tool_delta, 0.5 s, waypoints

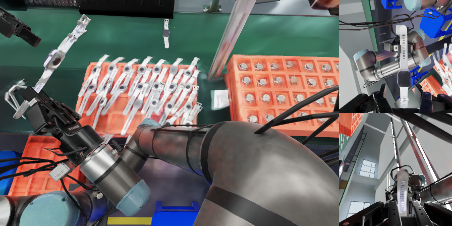R -281 314 174, -65 -39 65, 6 -88 -46, 21. L -285 248 266, 79 33 -51, -5 88 48, 59. Camera 710, -1 92 39, 100 1 0

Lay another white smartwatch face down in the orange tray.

R500500500500500500479 L500498491500500500499
